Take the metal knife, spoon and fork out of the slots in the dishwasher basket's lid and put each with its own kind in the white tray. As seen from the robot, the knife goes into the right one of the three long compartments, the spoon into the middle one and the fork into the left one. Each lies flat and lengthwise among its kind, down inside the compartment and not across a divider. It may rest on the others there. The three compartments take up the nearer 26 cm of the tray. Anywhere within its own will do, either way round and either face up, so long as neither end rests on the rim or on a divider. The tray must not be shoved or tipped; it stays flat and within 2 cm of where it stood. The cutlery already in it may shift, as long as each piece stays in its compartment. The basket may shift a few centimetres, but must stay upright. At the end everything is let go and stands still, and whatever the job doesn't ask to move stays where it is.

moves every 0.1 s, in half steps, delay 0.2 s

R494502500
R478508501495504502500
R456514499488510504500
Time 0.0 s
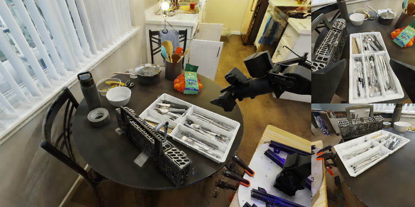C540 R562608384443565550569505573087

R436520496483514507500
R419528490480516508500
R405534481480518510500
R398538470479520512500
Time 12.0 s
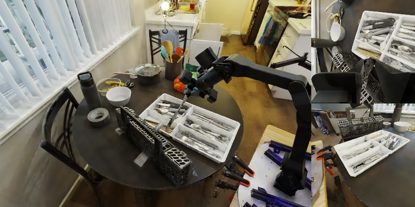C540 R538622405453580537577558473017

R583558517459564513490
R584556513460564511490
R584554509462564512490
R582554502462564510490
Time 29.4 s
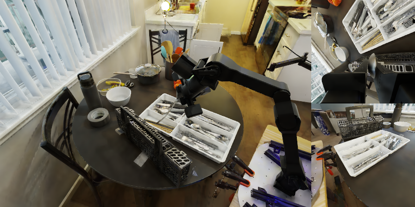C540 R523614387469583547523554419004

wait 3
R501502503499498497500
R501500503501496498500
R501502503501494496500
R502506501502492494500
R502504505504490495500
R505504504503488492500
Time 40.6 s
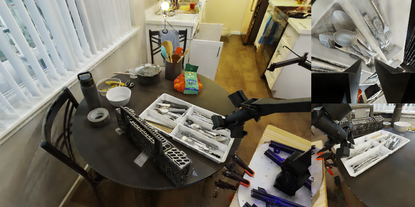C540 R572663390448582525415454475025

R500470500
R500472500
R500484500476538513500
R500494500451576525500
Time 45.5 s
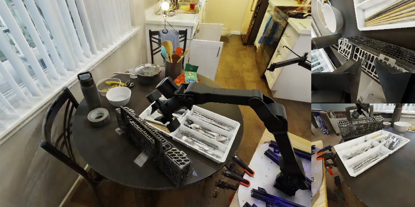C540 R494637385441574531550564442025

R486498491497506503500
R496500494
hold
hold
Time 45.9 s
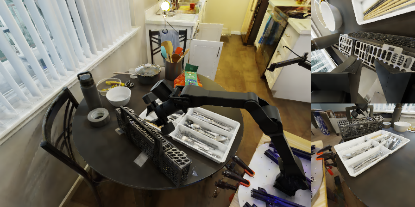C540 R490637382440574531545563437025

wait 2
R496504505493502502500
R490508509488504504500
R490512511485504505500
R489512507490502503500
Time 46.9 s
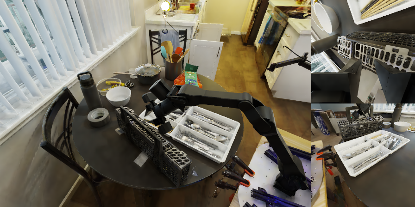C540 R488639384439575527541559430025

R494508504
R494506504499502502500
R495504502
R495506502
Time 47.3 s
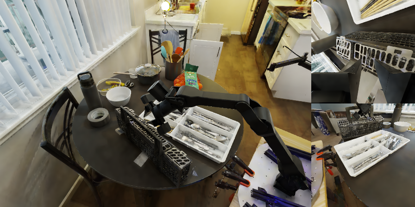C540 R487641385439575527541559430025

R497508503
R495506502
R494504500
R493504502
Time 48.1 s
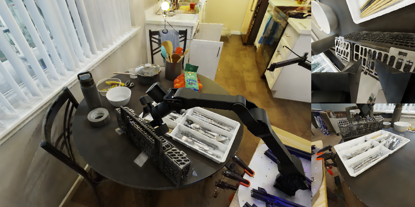C540 R485643385439574527540559430025

R500502500498500499495
R498498499500500500490
R500500500500500500491
R498498499500500500492
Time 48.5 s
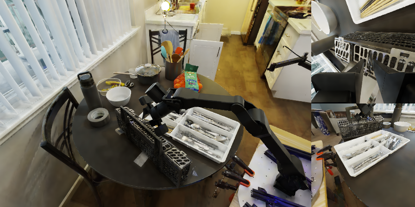C540 R484644386439575527540558429017

R501502498500498500495
R500500500500500500495
hold
hold
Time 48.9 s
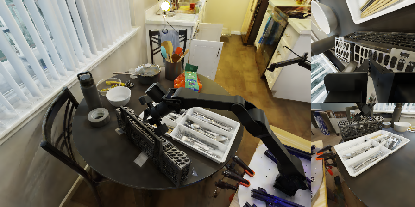C540 R484644386439574527540559430001

hold
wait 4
R504488501501496504500
R505478504500494511500
R505476504500494511500
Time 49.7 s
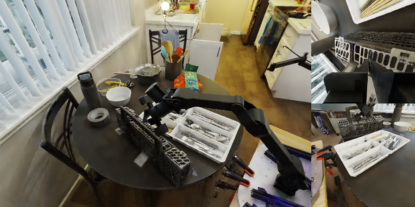C540 R484644386439574527540558429001

R509476505502494513500
R512474502502492518500
R514472503501490520500
R508478501502494513500
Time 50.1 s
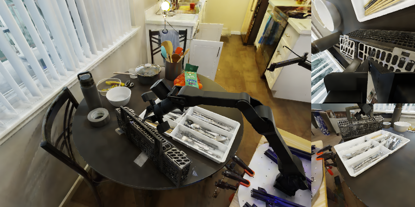C540 R486639387432569524538562431001

R511480500500498506500
R512478496
R516476497501498503500
R511482500
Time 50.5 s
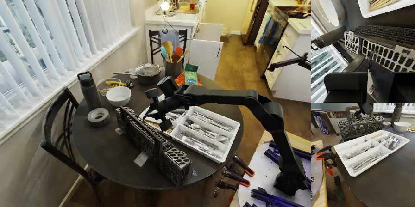C540 R488635387426563522535565432001

R511484498
R514478497
R518472498
R511480498
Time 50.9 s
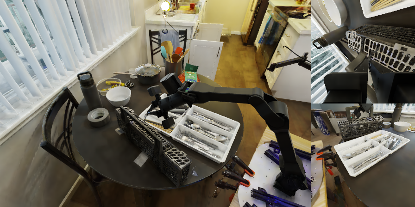C540 R490631387425562522534565433001

R511482498
R514478497
R517474495
R511480498
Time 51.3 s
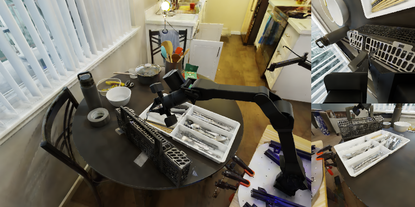C540 R492627386425562522534565433001

R503494499
hold
hold
hold
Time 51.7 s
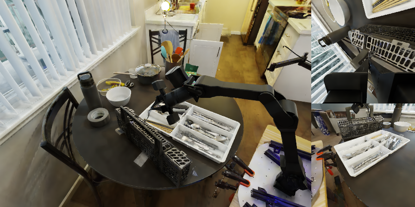C540 R494624386425562522534565433001

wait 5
R509488499
R514478497
R513480498
R512482496
R514480497
R517480495
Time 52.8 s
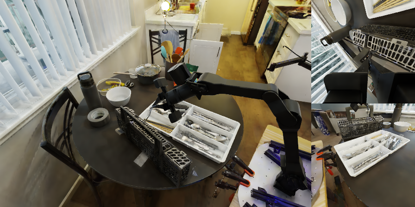C540 R496621386424562522534566433001

R516476497
R516480497
R514478497
R515478505500504500500
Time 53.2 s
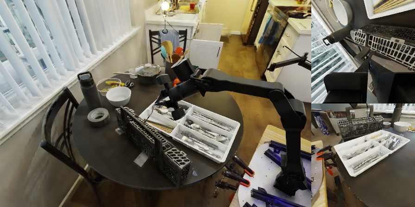C540 R499617385424562522534566433001

R514480514
R514484515500504500500
R507492509
hold
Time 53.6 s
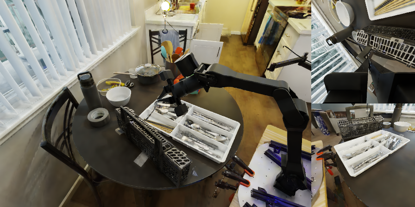C540 R502612386425562523533566432001

hold
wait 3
R502504501503498499500
R506504500507496498500
R509506499510492495500
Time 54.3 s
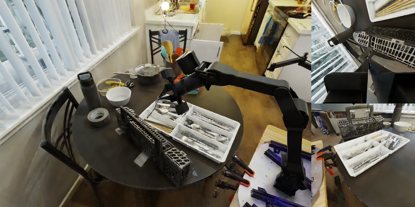C540 R503611387425562524533566432001

R511508500513490494500
R513512500517486493500
R517514500520484492500
R520516499522482491500
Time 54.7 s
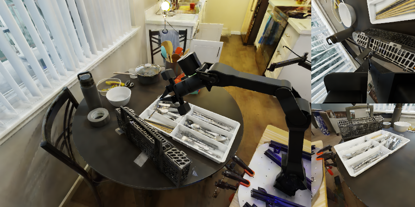C540 R505613387425562524539569439001

R520518497525480490500
R523518495527478489500
R525520496529478489500
R527522495532476488500
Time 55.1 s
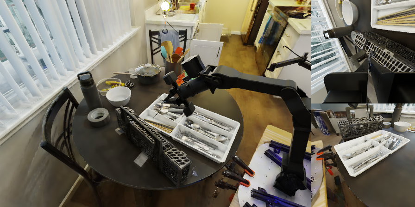C540 R509616387426563523550575456001

R531524496532474488500
R530526494534472487500
R534530493534472487500
R534530493537470486500
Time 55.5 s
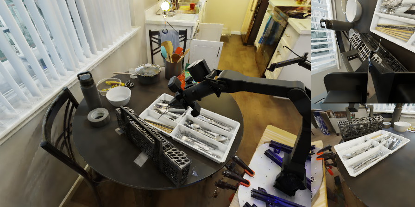C540 R514620386426564523560577479001

R535532491537468486500
R538530488537468486500
R538534488537468486500
R538536488537468486500
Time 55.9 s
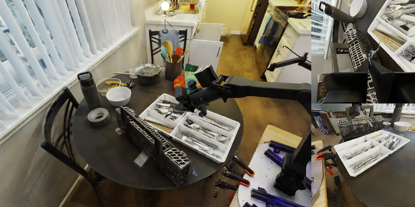C540 R523627385427565522568571516001

R539536486539468486500
R541536485539468486500
R541536485537468486500
R540538484537470486500
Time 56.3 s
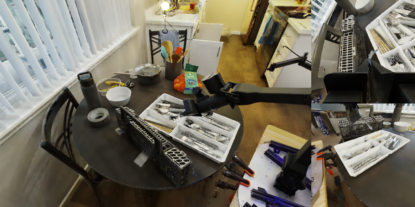C540 R531633383428566522566557549001

R538538482537470486500
R538538482534470487500
R538534484532470488500
R536534483532472488500
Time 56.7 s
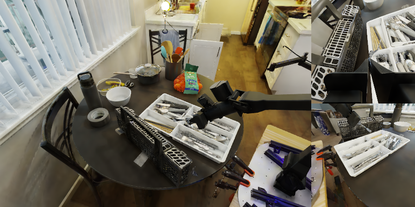C540 R539640380429566522557536574001

R535534481532472488500
R532532482529474489500
R529532483527476490500
R529528485524478492500
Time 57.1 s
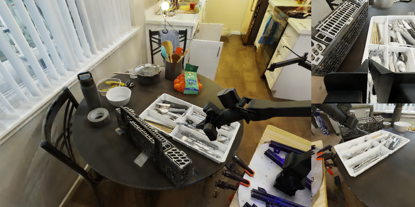C540 R547647377429567522541514590001

R526526486522480493500
R522524485520482492500
R519520488517484493500
R515518488515486495500
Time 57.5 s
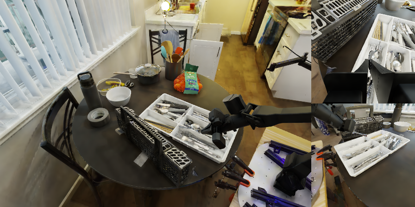C540 R552652374429567522527498596001

R513516492512490496500
R510510495510492497500
R506506496505496498500
hold
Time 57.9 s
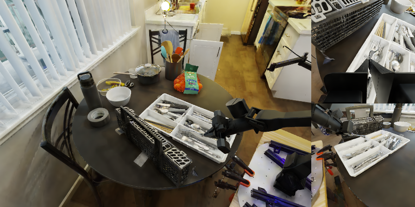C540 R555655372429567522519489598001

hold
hold
hold
hold
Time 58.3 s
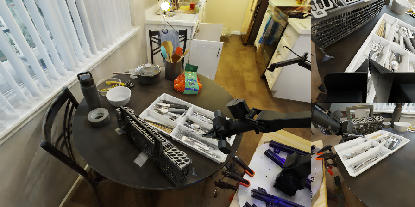C540 R556656372430567522517486598001

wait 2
R500512500
R500524500
R500522500
R500524500
R500526500
R501530498
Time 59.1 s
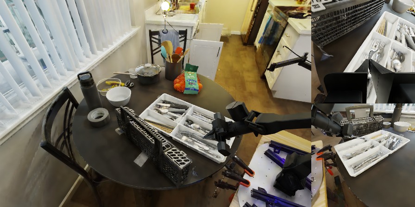C540 R556659372429567522517486598001

R504528499
R508528501
R508522501
R508522501
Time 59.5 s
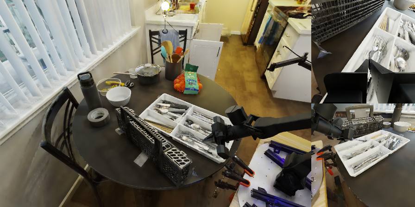C540 R557665372430567522517486598001

R512524502
R510522501
R508518501
R506516502
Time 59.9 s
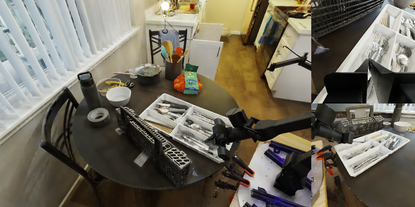C540 R558668372429567522517486597001

R504512499
R503506499
R503504497498500499519
R503502499498500499519
